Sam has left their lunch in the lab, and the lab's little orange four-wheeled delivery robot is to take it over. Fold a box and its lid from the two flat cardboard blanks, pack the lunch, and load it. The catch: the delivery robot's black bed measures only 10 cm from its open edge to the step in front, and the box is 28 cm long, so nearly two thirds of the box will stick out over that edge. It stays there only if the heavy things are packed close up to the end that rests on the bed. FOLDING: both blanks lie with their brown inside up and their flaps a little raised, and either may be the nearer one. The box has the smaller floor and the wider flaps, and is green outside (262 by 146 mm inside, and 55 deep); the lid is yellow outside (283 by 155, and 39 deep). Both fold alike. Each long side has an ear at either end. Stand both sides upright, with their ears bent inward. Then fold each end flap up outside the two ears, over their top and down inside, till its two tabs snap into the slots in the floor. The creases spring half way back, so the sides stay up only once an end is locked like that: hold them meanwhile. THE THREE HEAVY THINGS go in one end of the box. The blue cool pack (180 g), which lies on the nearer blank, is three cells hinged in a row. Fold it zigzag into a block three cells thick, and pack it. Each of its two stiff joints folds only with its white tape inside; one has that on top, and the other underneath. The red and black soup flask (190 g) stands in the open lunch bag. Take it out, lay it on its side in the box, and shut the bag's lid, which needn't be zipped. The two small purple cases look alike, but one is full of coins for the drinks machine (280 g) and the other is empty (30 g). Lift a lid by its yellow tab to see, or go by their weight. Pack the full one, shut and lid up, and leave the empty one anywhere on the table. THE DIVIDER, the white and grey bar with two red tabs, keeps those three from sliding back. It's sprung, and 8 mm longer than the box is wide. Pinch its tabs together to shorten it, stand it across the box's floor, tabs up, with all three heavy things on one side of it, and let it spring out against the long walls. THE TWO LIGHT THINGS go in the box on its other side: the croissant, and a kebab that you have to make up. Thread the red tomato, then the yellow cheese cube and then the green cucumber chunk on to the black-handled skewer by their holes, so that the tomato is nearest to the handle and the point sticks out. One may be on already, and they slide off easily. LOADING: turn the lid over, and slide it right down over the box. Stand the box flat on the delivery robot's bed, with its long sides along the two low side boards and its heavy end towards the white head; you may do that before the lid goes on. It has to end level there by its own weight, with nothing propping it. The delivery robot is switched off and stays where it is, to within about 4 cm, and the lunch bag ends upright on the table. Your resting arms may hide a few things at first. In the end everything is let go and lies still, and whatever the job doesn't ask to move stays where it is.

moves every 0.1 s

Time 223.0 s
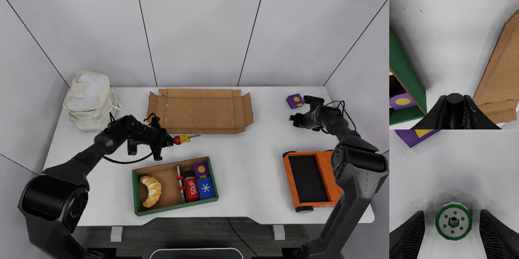C560 R611711378509592539597501476052 L478688344547585523488481597015

R502499502
R501499501
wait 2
R501500501500499499495
R501500501500499499495
R501500501500499499492
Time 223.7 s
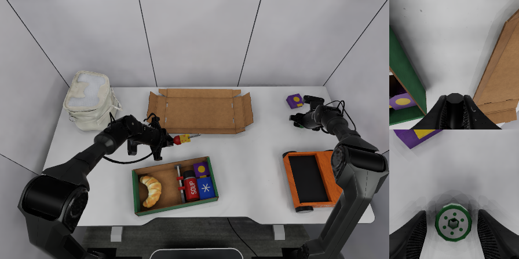C560 R611711378509591539597501476048 L478688344547585523488481597015

R501499501500500500492
R501499501500500500492
R500500500500500500492
R500500499500500500492
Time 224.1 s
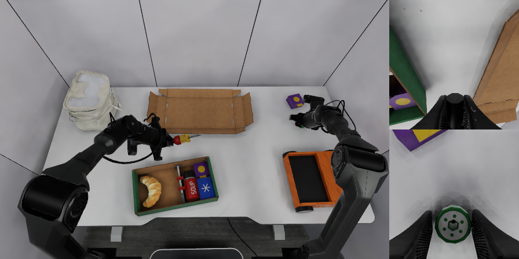C560 R612711378509591540597501476037 L478688344547585523488481597015

R500500499500500500492
R500501499500500500492
R500501499500500500492
R500500499500500500495
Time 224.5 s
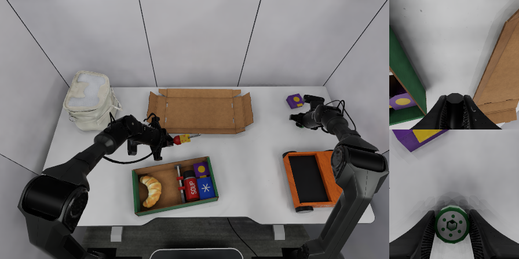C560 R612711378509591540597501476031 L478688344547585523488481597015

R500501499500500500495
R500501499499500500506
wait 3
R500501498
R500500498
R499501498
R499501498
R500501498
R500501498
R500501498
R499501498
R499500498
R500500498
R500501498
R500501498
R499501498
R499500498
R499501498
R500501498
R500501498
R500501498
R500500498
R499500498
R499501498
R499484498 L515500500500500498490
R499466497 L530500500500501497490
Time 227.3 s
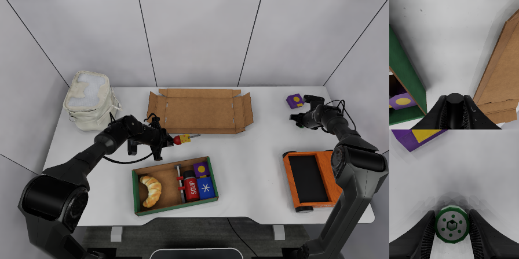C560 R612710378509592539597500476031 L479688343548585522489481597015

R485455491500502504500 L542500500500501495490
R472449487501503508500 L550500502500500494490
R455456481500508518500 L535501503500499495490
R442466475498511526500 L520501503500498497490
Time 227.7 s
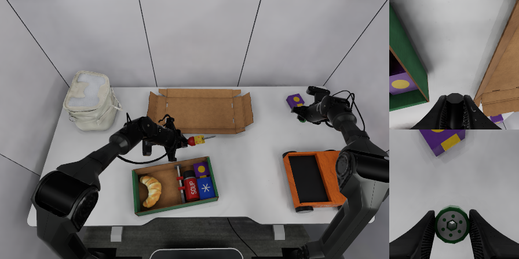C560 R604695375503592540595509471031 L491688343551583521490481598015

R435472471496513532500 L508501504
R433473470495513535500 L505500505
R433472470494512536500 L505501504
R433472470494511537500 L505501503
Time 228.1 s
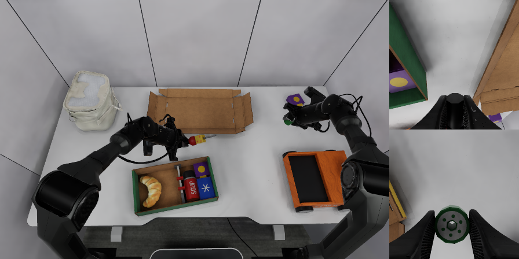C560 R585686366476590537581539456031 L492688343552583522489481598015

R433471470492510537500 L505502503
R433470470491509537500 L505502503
R433469470489508538500 L505502503
R432469470488507538500 L505502503
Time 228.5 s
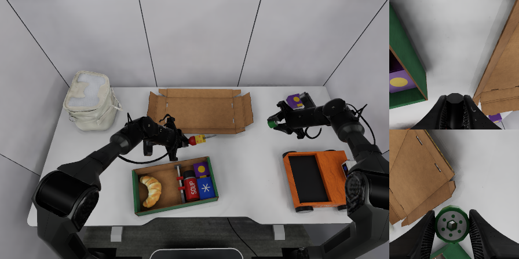C560 R566678358448579533555561443031 L492688343551583522489481598015

R432468470487505539500 L505502503
R433467470486504539500 L504501502
R434466470485503538500 L502500502
R435466470484501538500
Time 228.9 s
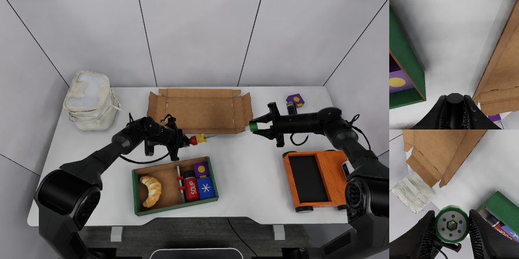C560 R548671350425561527529567431031 L493688343552583522489481598015

R440473474486500532500
R446480478488499526500
R455492486493500517500
R461501491496500510500
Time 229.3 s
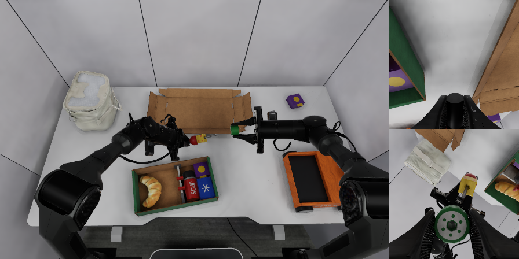C560 R529665343411540520510562422031 L493688344552583522488481598015

R475504496498500506500
R488504499499501503500
R496502500
hold
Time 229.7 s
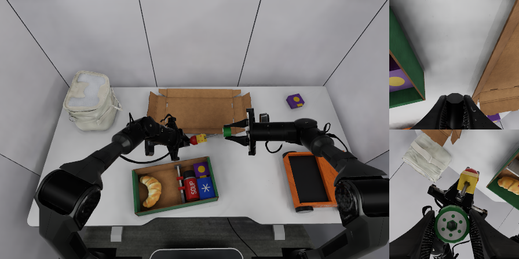C560 R524666342410538520509561422031 L493688344552583522488481598015

hold
hold
R499503500499501495500
R500505501499502488500
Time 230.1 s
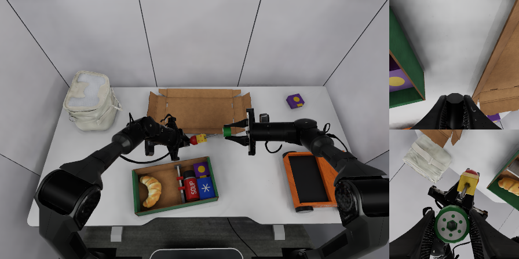C560 R524667342411540520509561421031 L493688344552583522488481598015

R501505502499503482500
R501502503500503479500
R502500504500503479500
R502500504500503479500
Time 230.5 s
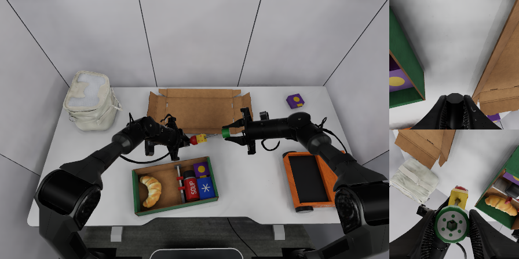C560 R524670343422559521520556419031 L493688344552583522488481598015

R502501504500503481500
R501501504501503482500
R499500504501503487500
R497499504502502491500
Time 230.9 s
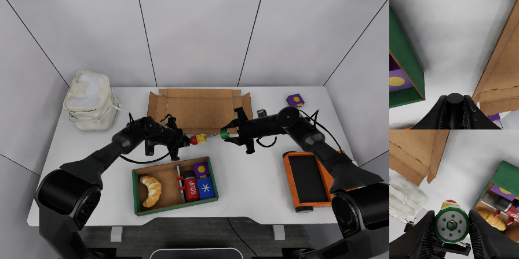C560 R524672343433572521528550418031 L493688344552583522488481598015

R496498504503502495500
R497496504503501497500
R499496504
R500495503
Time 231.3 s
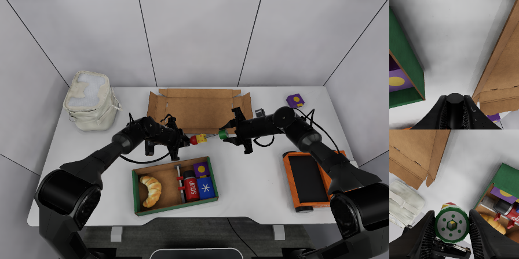C560 R523672343436574522529550418031 L493688344552583522488481598015

R500495503
R500495503
R501495503
R501495503
R500495503
R500495503
R500495502
R500496502
R500496502
R500496502
R500496502
R501496502
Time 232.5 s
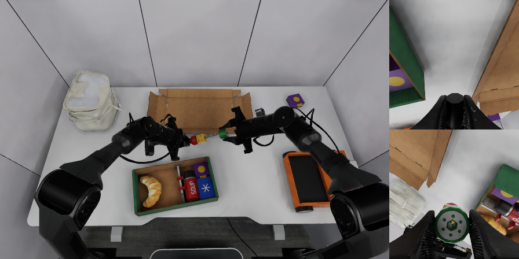C560 R523672344437574523529550419031 L493688344552583522488481598015

R501497501
R501497501
R500497501
R500497501
R500497501
R500497500
R500497500
R500498500
R501498500
R501498500
R499498501
R498499501
R497499502
R496500502
R497500502
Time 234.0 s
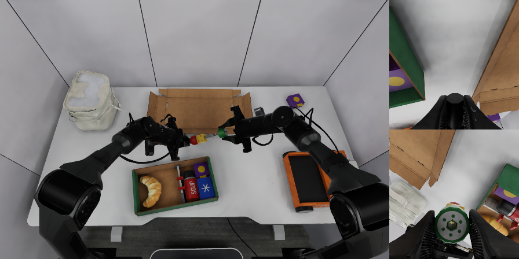C560 R522671344437574524529551419031 L493688344552583522488481598015

R498501501
hold
R500502501
R500502501
R500502501
R500502501
R500502501
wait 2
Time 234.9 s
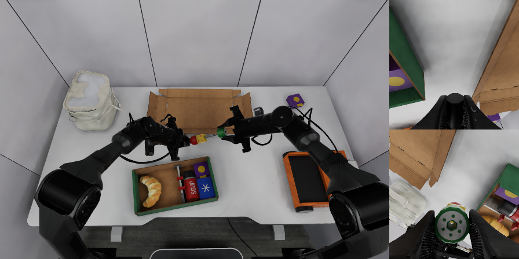C560 R522671344437574524529551419031 L493688344552583522488481598015

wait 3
R501501501
R502502502
R502502502
R502501502
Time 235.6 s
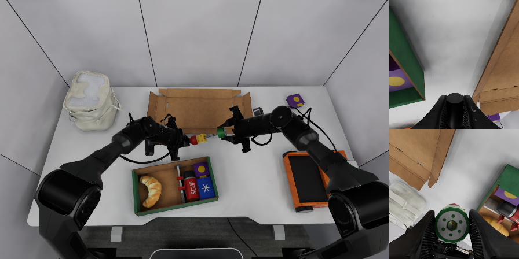C560 R522672344437574523529550419031 L493688344552583522488481598015

hold
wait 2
R499500500
R496502500
R491505500
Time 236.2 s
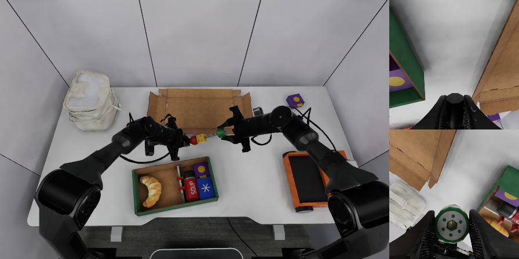C560 R522672345437574524530551419031 L493688344552583522488481598015

R487507501
R484508499
R483508498 L502498499
R482509496 L504497497
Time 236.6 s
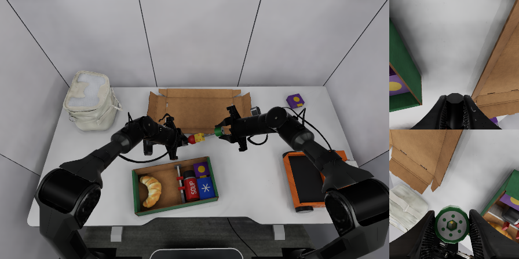C560 R520674347438574527529553420031 L491689345551583523487482597015

R484508494497499502500 L506497496
R483508492496499502500 L507496495
R482508491496498502500 L509495494
R480509491496498502500 L509495494
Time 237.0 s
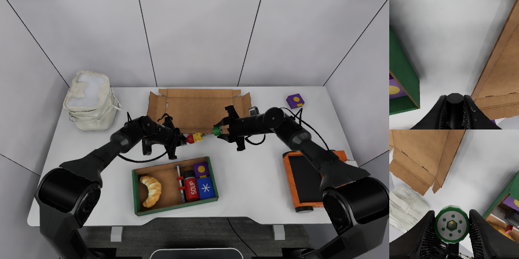C560 R519675348439574528529554420031 L490690346550584523486482597015

R478510490496498502500 L510494493
R479509489496498502500 L512493493500503498490
R480508488495498502500 L513492492501503498490
R482507487495497502500 L514492492501504498490
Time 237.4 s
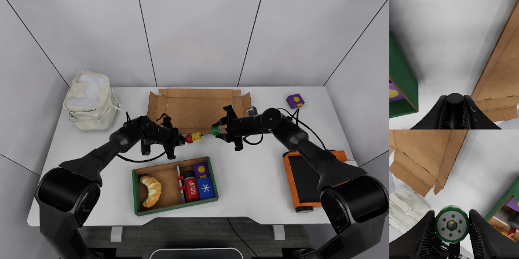C560 R518675348439574529528554421031 L488691346549584524485482597015

R482507487495497502500 L515492491501504498490
R483506487495497502500 L515491491501504498490
R483506487495497502500 L515491491501504498490
R483506486495497502500 L516491491501504498490
R483506486495496502500 L516491491501504498490
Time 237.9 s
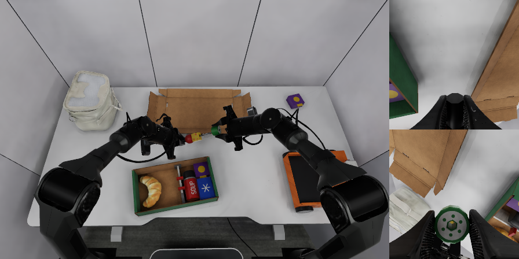C560 R517676349439574529527554420031 L488691346549584524484482597015

R483506486496496502500 L516491491501504498490
R491501486496496502500 L516491491501504498490
R499497486496497502500 L516491491501504498490
R505493485496497502500 L516491491501504498490
R511489484496497502500 L515491491500504498490
R515486486497497501500 L510492494500503498490
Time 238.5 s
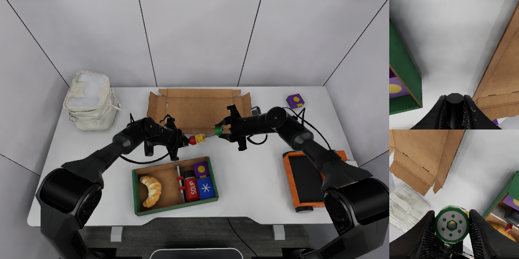C560 R521673347438574527527553420031 L492690344550583523487481597015

R517486487497497501500 L504493498
R514489488498497506500 L499497499
R510490489499496511500 L495499501
R506492490499496517500 L492501502
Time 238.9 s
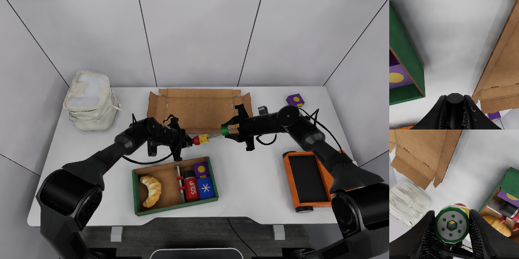C560 R525670346433570525526554420031 L495688343552582523488481597015

R501492490499495520500 L491501503
R498492490500495523500 L491501503
R497493491500495524500 L491502503
R496495491500495525500 L491502503
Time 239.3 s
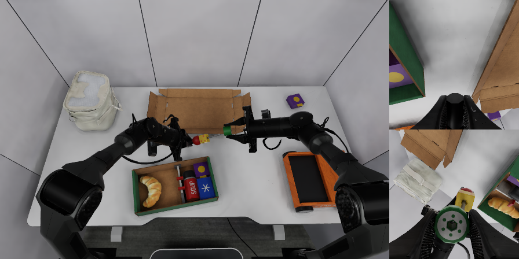C560 R525668344418553523516559421031 L495688343553582523488481597015

R496494492500495526500 L491502503
R497495493500496519500 L491502503
R497495494499497511500 L491502503
R498495494499498506500 L491502503
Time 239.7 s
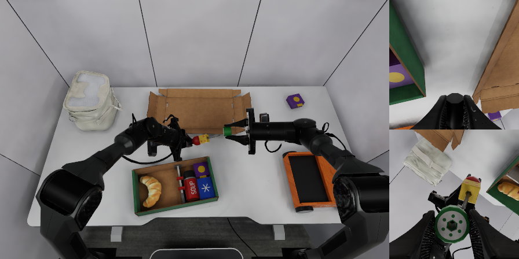C560 R525668344410539521509562422031 L495688343553582522488481597015

R498496494499499504500 L493501502
R498497494499499503500 L495501502
R499498494498499503500 L496501501
R499498494498499503500 L496501500
R499497495498499503500 L496501501
R499497495498499503500 L496501501
R499497494498499503500 L496501501
R499497495498499503500 L497502501
R499497495498499503500 L497501501
R499497495498499503500 L497501500
R499497495498499503500 L497501500
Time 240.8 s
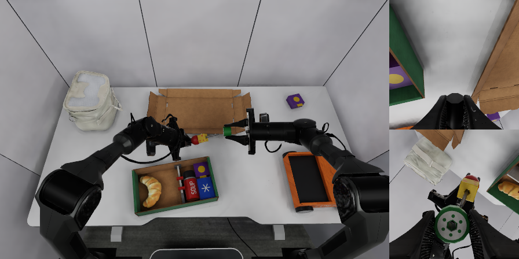C560 R525668344410538521508562422031 L494688344552582522488481597015

R499497494498499503500 L497501500
R499498495498499503500 L497502500
R499499497 L497502500
R499499498 L498502500
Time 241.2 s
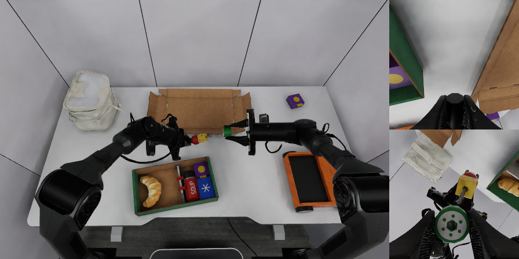C560 R525667343409537520508561422031 L494688344552582523488481597015

R499499498 L498502500
R499499498 L498502500
R499499498 L498502500
R499499498 L498502500
R499499498 L498502500
R499499498 L499502499
R500500498 L499501499
hold
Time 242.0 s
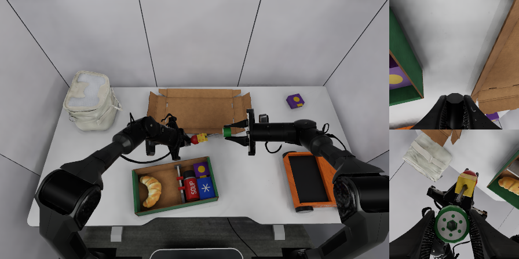C560 R524667343409536519508561421031 L494688344552582523487481597015

hold
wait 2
R500501501500501493500
R501502503500502486500
R502502505500503480500
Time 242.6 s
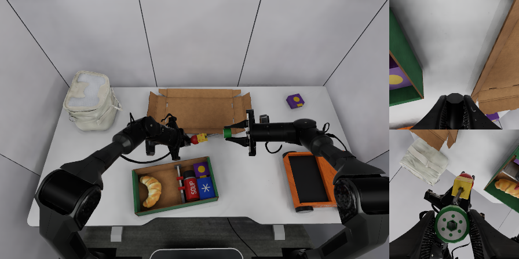C560 R525668342410540519509559420031 L493688344552582523488481597015

R502500507501503477500
R502500507502504477500
R502500508502504477500
R502500508502504478500
